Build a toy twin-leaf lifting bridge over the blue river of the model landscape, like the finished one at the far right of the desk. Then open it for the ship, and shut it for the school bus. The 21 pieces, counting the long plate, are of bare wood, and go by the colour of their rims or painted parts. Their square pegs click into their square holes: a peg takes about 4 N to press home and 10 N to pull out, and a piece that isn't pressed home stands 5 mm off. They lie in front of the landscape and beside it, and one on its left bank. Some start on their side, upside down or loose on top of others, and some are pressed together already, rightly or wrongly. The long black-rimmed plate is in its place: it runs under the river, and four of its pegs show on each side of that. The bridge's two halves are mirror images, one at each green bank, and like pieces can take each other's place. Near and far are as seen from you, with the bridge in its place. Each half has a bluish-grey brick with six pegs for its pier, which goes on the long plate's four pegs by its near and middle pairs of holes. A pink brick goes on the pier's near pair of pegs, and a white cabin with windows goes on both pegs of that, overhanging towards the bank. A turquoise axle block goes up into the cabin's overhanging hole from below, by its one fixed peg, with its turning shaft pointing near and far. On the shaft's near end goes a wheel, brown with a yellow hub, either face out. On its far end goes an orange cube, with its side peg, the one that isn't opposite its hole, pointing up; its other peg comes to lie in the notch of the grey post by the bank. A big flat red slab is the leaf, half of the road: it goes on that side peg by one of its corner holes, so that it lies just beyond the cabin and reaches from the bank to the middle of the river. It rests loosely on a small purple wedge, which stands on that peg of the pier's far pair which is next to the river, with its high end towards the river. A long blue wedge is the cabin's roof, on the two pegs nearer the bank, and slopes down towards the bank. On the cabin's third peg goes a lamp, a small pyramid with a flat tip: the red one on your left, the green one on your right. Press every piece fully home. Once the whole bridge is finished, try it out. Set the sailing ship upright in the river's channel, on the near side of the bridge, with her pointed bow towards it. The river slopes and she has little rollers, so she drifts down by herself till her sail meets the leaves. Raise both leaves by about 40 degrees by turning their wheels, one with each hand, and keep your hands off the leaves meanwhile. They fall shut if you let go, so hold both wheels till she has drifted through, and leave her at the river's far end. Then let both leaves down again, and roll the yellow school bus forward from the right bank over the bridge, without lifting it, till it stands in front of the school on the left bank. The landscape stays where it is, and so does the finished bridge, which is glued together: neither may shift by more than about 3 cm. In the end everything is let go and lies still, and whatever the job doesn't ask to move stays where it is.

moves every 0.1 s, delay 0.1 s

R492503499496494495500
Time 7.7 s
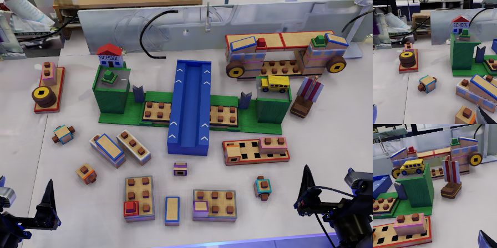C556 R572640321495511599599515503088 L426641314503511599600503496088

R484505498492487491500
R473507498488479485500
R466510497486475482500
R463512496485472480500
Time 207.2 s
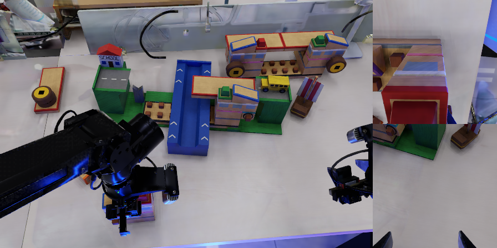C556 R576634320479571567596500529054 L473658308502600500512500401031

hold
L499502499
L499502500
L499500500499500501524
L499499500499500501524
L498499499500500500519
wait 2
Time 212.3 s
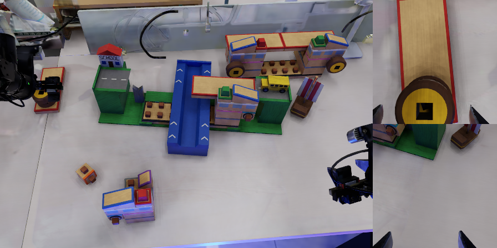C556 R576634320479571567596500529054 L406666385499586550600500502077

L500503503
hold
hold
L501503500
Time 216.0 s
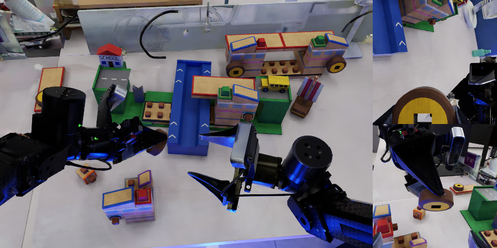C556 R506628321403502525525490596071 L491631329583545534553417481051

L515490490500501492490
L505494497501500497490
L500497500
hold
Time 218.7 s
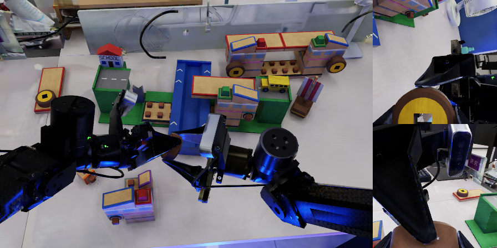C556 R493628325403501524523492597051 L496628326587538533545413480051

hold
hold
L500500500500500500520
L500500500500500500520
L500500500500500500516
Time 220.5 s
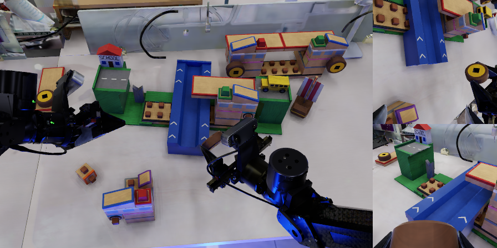C556 R517645340439524576579505561051 L464634340569560541570430484070

R539526522488535494490 L454524532501496519500
R540526521488535495490 L454524532500496519500
R538525521488533495490 L454523532500496519500
R536523520489531496490 L454523531500495519500
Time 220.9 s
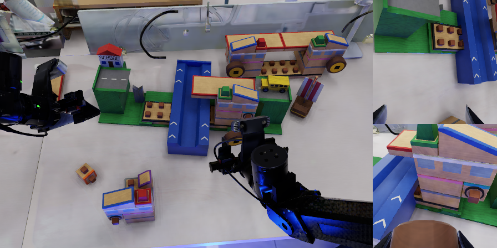C556 R531655349480541589598504520051 L446642353551573545585449487070

R526515521493522497490 L453523531501495520500
R517508523496513498490 L454522532500495520500
R507502515498505500490 L453521533500495519500
R503500505 L453521532500495519500
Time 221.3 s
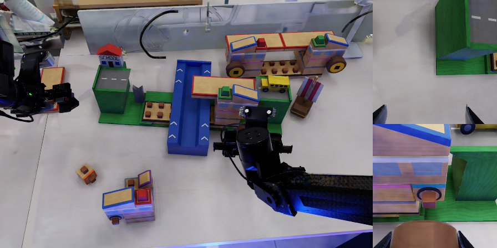C556 R540661358504549587600500495051 L426651367526583549596474493070

L455521530501495518500
L457518529501495517500
L465514524501496514500
L472511518500497512500
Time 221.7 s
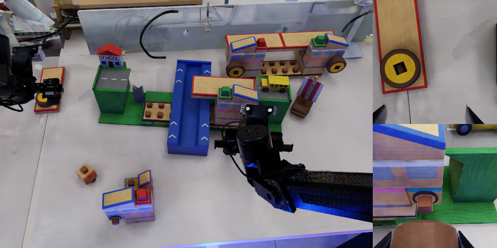C556 R540661357505550587600500495051 L410658378506586550600494498070

L485506510500498507500
L493503503500499503500
L497501500
L497501499
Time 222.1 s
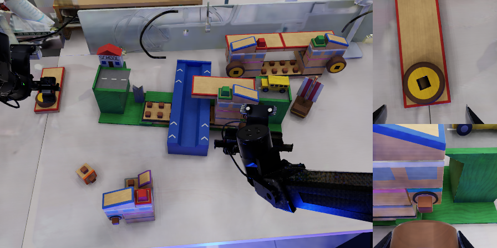C556 R540661358504550587600500495051 L407659380501586551600499499070

L498501499
L498501499
L498501499
L499501499
hold
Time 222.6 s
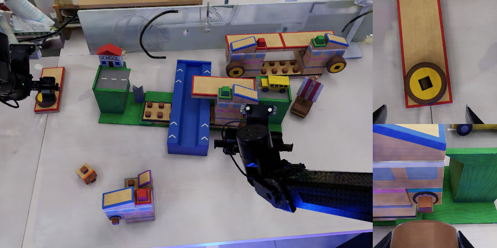C556 R540661358504550587600500495051 L407660380501586551600500499070

hold
hold
R500499504
R500498508501499501490
R500499507
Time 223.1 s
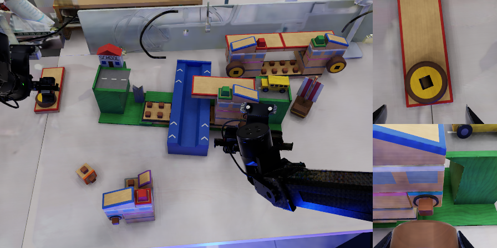C556 R540660359504549587600501495051 L406660380500586550600500499070

R500501505
R499500503
hold
hold
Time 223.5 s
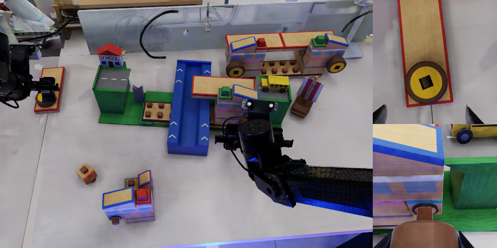C556 R540660360503549587600502495051 L406660380500586550600500499070

hold
hold
hold
hold
R500500502
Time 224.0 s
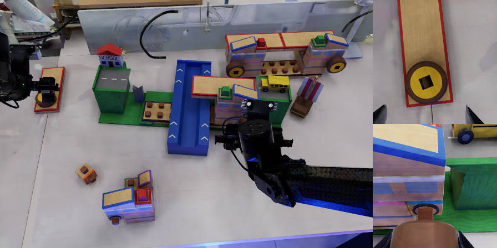C556 R540660360503549587600502495051 L406660380500586550600500499070

R500501503
R500500503
R501500503
R502497504
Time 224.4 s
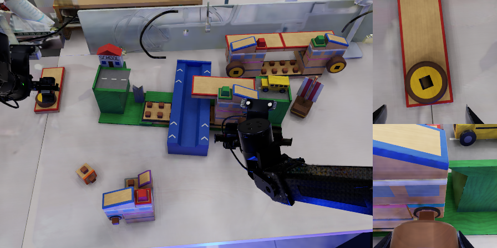C556 R540660361503549587600502495051 L406660380500586550600500499070

R503496504
R503496503
R501497502
R500497502
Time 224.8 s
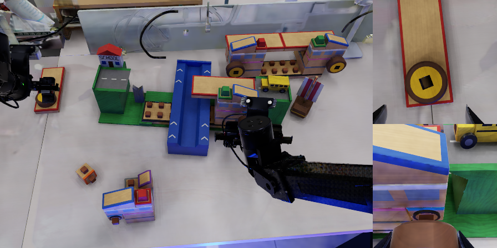C556 R540660362503550587600501496051 L406660380500586550600500499070

R501496502
R501496502
R501496502
R501496501
R501497501
R500497501
R500497501
R500497501
R500498501
R501498501
R501498501
R500498501
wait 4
R499501502
R499503503
R500501505502501500490
R501498506
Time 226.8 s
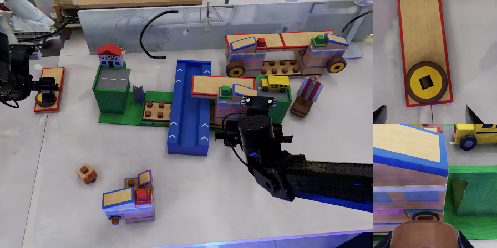C556 R540660363503549587600502496051 L406660380500586550600500499070

R502497506502501500490
R501496507502501500490
R502494509503502501490
R502494509503502501490
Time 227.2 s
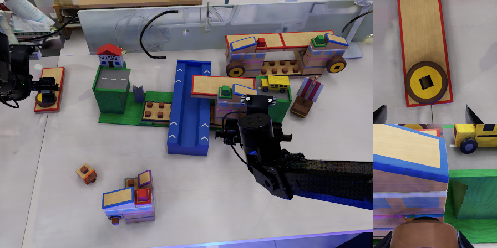C556 R540660364504549587600501495051 L406660380500586550600500499070

R503492509504502501490
R504489509505502501490
R504487509506503502490
R505486510506504502490
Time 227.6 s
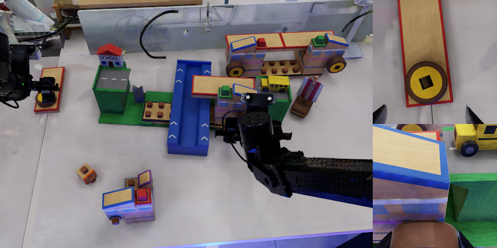C556 R540660365504549587600501495051 L406660380500586550600500499070

R506484511507504502490
R507482513508504502490
R508480514509505502490
R509478515510506503490
R509478515510506503490
R509478515509505503490
R500500500500500500490
hold
R501498502
R501498502
R501498500501501500524
R500498499501500500524
R500498499500500500519
R499506497
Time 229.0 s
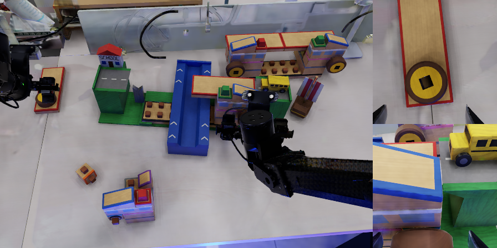C556 R541658365505547588600501494072 L406660380500586550600500499070

R498506497
R498506498
R498506498
R498506498
R498506498
R499505498
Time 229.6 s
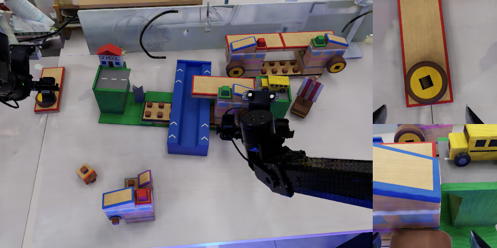C556 R541658365505547588600501494073 L406660380500586550600500499070

R500504498
R501504498
R501504498
R501503498
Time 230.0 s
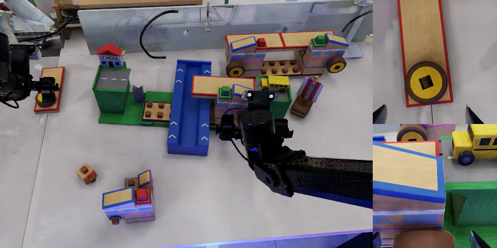C556 R541658365504548588600502495074 L406660380500586550600500499070

R501503499
R501502499
hold
hold
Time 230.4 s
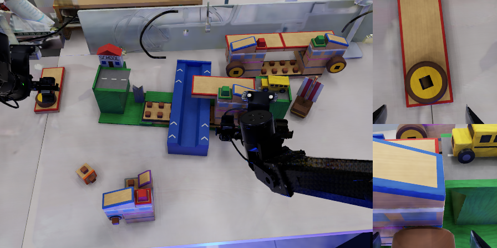C556 R541659365504548588600501495074 L406660380500586550600500499070

hold
R501493488 L497496498500506500508
R501486477 L495492496500512501508
R509480468499498501500 L497498498500512500500
R517479464497496500500 L500505502500509500500
R525481462494492499500 L502505503500506499500
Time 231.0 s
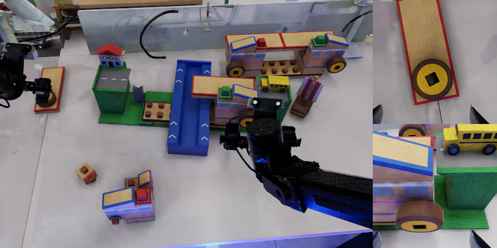C556 R544652354502549587600502497074 L404659380505587550599501488077

R531483462492490498500 L503502502500503499500
R533484461490488498500 L503499501
R533486460489487497500 L502499500
R531487459489486497500
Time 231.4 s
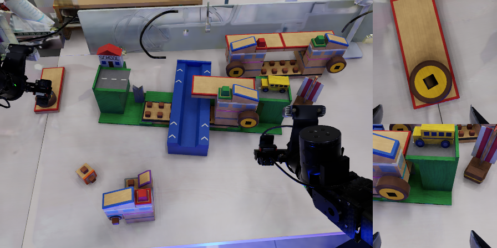C556 R557644342495556583600501506074 L404660380506587550599501486077

R531488458489486497500
R528486461490486498500
R525486463491486498500
R517490470492488499500
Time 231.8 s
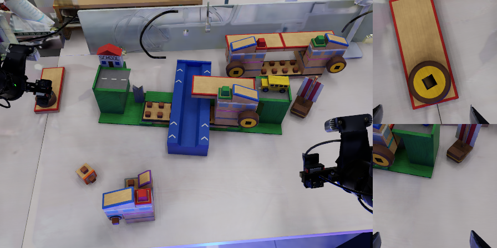C556 R573637326486566573598500519074 L405660380507587550599500486077

R511492476494489499500
R503495486497492500500
R498497494499495501500
R496498499500496501500
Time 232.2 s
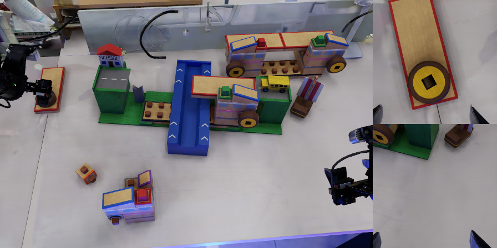C556 R578635320482571569597500526074 L405660380507586550599500486077

R496498501
R497498501
R497497501
R498498500
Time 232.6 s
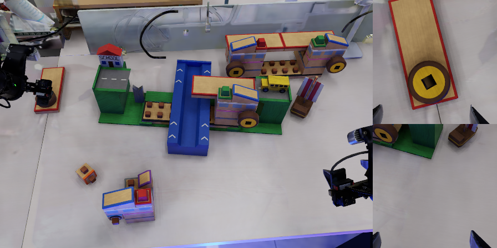C556 R577635320480571568596500528074 L405660380507587550599500486077

R499499500
hold
hold
L502509506
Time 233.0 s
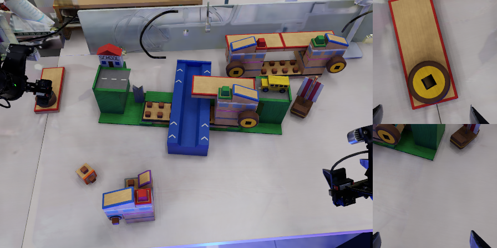C556 R577635320479570568596500529074 L405660380507587550599500486077

L504519511
L503525515
L502524517
L500517515
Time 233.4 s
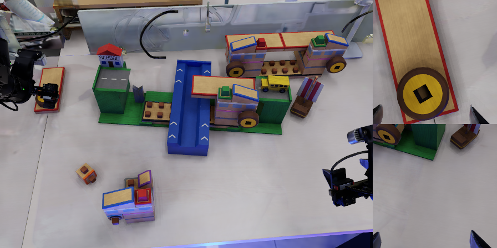C556 R576635320479570568596500529074 L406667383508587548599499484077

L499513512
L498506508
L498502505
L498500504
